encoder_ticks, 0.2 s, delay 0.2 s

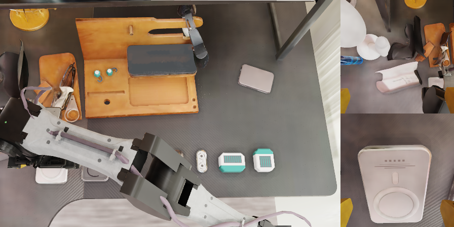R joints 67 144 129 -77 1 68, 190 163 37, 0 -4 -100, -1 -100 4, 87. L joints 14 76 97 -84 7 11, 271 324 314, 47 0 -88, 3 -100 1, 94. Camera 2 -4 870, 33 -12 -94, -3 -99 11
2811,3683,3517,1168,2062,2818,87,2206,2917,3156,1094,2124,2170,94

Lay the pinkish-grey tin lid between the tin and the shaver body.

2784,3523,3353,1186,2073,2796,72,2206,2917,3156,1094,2124,2170,94
